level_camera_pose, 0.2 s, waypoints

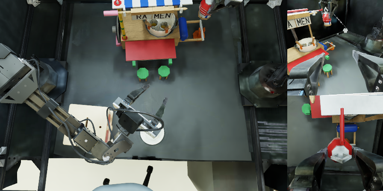R 206 532 424, -32 95 -3, -6 1 100, 47. L 33 550 132, 62 7 78, 78 0 -62, 56. Camera 818, -1 97 22, 100 1 0
R552633356468595497494501600047 L508638283562507578578500438056

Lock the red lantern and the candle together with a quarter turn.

R551631356466594497495501600037
